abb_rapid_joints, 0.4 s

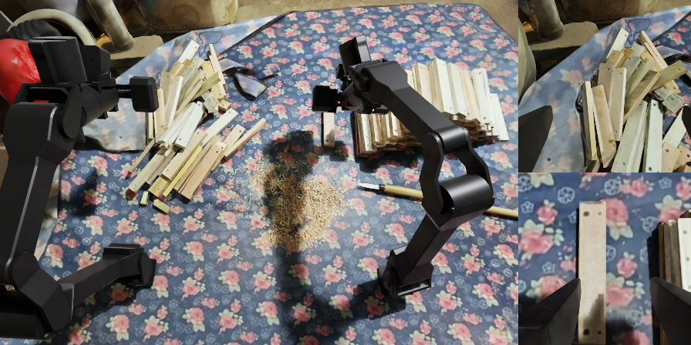R joints 17 109 89 -47 7 17, 434 -197 105, 40 -1 -92, -2 -100 0, 44. L joints -1 69 74 -44 0 1, 351 306 284, 78 -1 -63, -2 -100 -1, 86. Camera -40 4 781, 38 3 -93, 3 -100 -1
T_ROB_R: MoveAbsJ [17.5,109.3,88.5,-46.8,7.4,17.4], vmax, fine, tool0;
T_ROB_R: g_MoveTo 44.4;
T_ROB_L: MoveAbsJ [-0.7,69.2,74.4,-44.3,-0.1,0.9], vmax, fine, tool0;
T_ROB_L: g_MoveTo 86.0;

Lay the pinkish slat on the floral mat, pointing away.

T_ROB_R: MoveAbsJ [19.0,119.1,97.0,-50.8,6.7,19.8], vmax, fine, tool0;
T_ROB_R: g_MoveTo 45.3;
